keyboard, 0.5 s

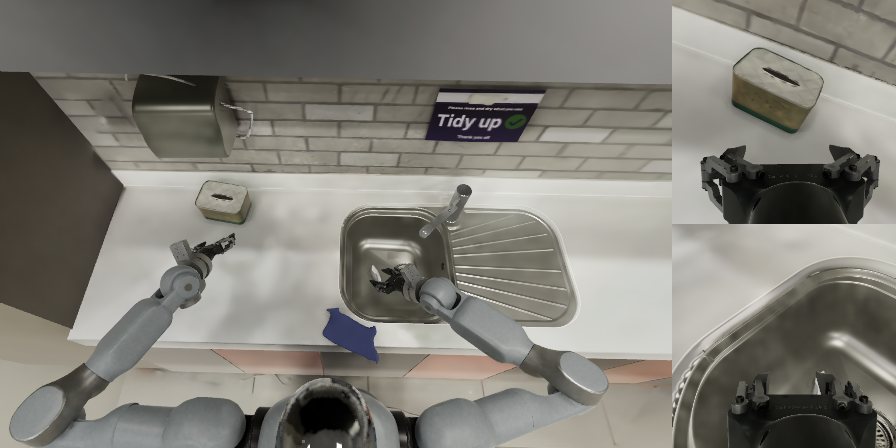R 140 1193 439, -46 74 48, 74 2 67, 55. L -380 1069 526, 3 64 77, 95 -26 18, 101. Camera 1194, 0 88 47, 100 0 0

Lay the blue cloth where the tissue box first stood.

R> a37 r54 s100 i3 q15 j3 z30 L> a3 r1 s1
